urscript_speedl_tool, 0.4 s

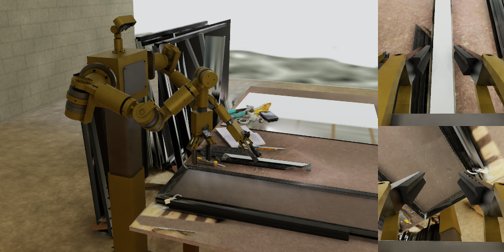R 53 691 1460, 0 100 0, -83 0 -55, 61. L 350 821 1773, 61 77 -20, -29 -1 -96, 43. Camera 864, 0 34 94, 100 0 0

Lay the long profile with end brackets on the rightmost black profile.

speedl(in_tool([-0.001, -0.001, 0.000, 0.00, 0.00, 0.00]), a=5) # right
rq_move(81) # right
speedl(in_tool([-0.017, 0.002, 0.021, 0.00, 0.00, 0.00]), a=5) # left
rq_move(255) # left
